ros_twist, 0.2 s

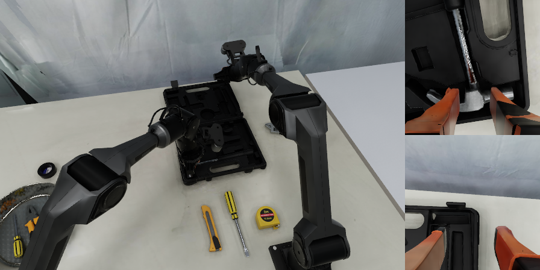R 630 -293 107, 69 0 -72, 4 -100 4, 47. L 333 -84 45, -1 -5 -100, -99 15 0, 32. Camera -92 -15 717, 60 -15 -78, -21 -98 2

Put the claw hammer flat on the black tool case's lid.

right_twist: {linear: {x: 0.016, y: 0.024, z: 0.001}, angular: {x: 0.05, y: -0.06, z: -0.02}}
right_gripper: {position: 0.048}
left_twist: {linear: {x: 0.000, y: 0.000, z: 0.000}, angular: {x: 0.00, y: 0.00, z: 0.00}}
left_gripper: {position: 0.031}
